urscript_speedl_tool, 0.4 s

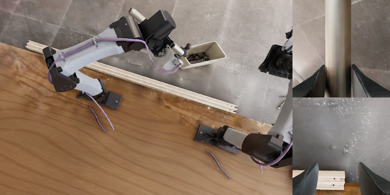R 480 691 269, 16 84 52, 96 0 -29, 42. L 58 655 386, 48 80 36, -66 60 -45, 26. Camera 920, 0 98 21, 100 0 0

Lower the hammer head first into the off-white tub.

speedl(in_tool([0.000, 0.000, 0.000, 0.00, 0.00, 0.00]), a=5) # right
rq_move(132) # right
speedl(in_tool([0.074, -0.075, 0.018, 0.10, -0.16, 0.29]), a=5) # left
rq_move(255) # left
